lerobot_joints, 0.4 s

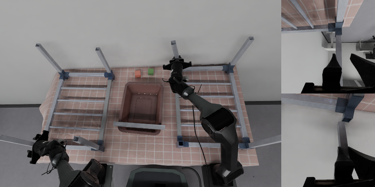R joints 28 122 -90 -93 35 -84, 565 -131 182, 92 -14 -36, 6 98 -21, 20. L joints 56 63 -23 93 22 71, 111 583 171, 16 85 -51, -98 18 0, 49. Camera 5 -2 941, 42 9 -90, 0 -100 -9
{"right_j1.pos": 28.2, "right_j2.pos": 121.7, "right_j3.pos": -89.5, "right_j4.pos": -93.1, "right_j5.pos": 35.3, "right_j6.pos": -84.4, "right_grip.pos": 20, "left_j1.pos": 55.7, "left_j2.pos": 62.7, "left_j3.pos": -23.1, "left_j4.pos": 93.3, "left_j5.pos": 22.3, "left_j6.pos": 71.3, "left_grip.pos": 49}

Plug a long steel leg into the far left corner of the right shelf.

{"right_j1.pos": 29.3, "right_j2.pos": 122.5, "right_j3.pos": -86.1, "right_j4.pos": -99.0, "right_j5.pos": 36.5, "right_j6.pos": -76.8, "right_grip.pos": 0, "left_j1.pos": 55.7, "left_j2.pos": 62.7, "left_j3.pos": -23.1, "left_j4.pos": 93.3, "left_j5.pos": 22.3, "left_j6.pos": 71.3, "left_grip.pos": 50}
